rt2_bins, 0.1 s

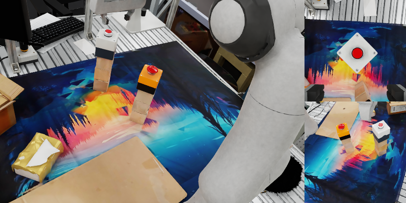R 622 -5 350, -1 0 -100, 10 -99 0, 77. Camera -73 446 789, 50 -54 -68, -55 -80 23

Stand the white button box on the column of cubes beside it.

1 128 128 128 128 128 128 0
